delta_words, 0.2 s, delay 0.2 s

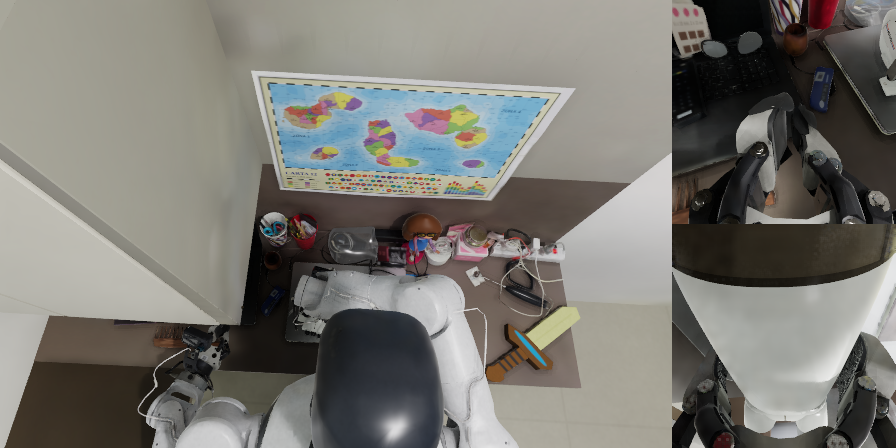R -35 1233 246, -1 100 0, 97 1 -26, 98. L -289 1138 197, 33 29 90, 94 0 -34, 0. Camera 1277, 1 91 41, 100 -1 0

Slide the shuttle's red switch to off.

R up 1 close 52
